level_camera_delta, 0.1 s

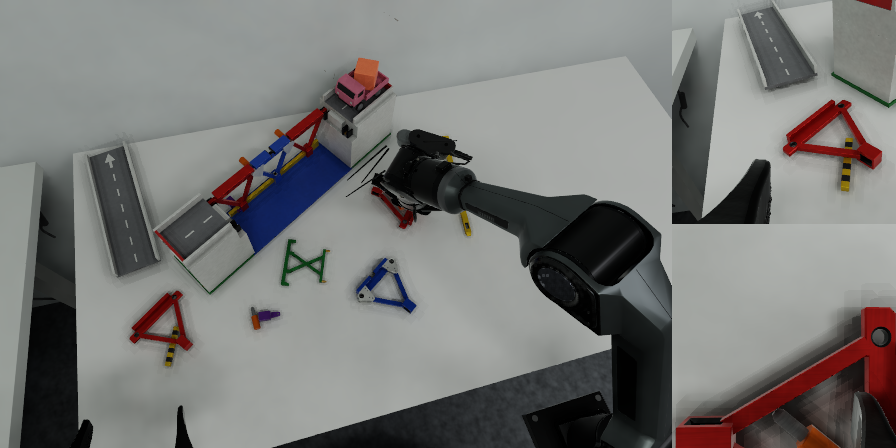R 145 720 390, 21 92 33, 91 -6 -40, 18. L -243 597 13, -19 36 91, 98 16 15, 100. Camera 740, 0 90 43, 100 0 0

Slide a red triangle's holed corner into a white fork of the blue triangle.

R500497500500500500499
